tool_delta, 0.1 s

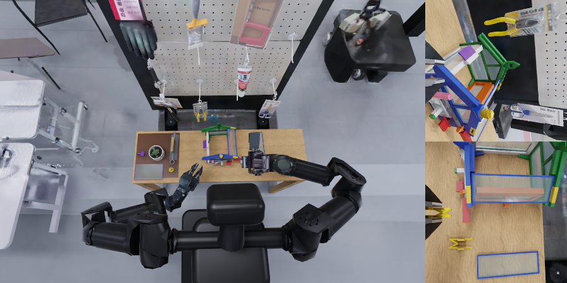R 162 1111 265, -10 96 24, 99 10 2, 13. L -73 1150 246, 46 33 82, 87 0 -48, 17. Camera 1354, 0 95 32, 100 0 0

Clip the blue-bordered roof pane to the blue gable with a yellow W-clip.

R525489488516502503487 L500500500500500500499
